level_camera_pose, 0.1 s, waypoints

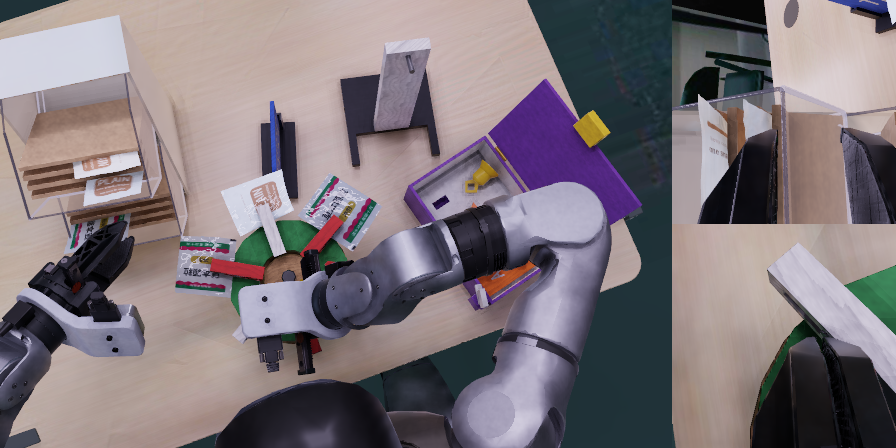R -71 843 61, -63 77 -10, -15 1 99, 0. L -205 754 136, 49 41 77, 5 87 -49, 19. Camera 968, 0 98 20, 100 0 0
R482711265437577490485501599000 L449688284549541577505587451019

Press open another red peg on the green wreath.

R483709265437577490485501599000 L445683289539548579509583445020
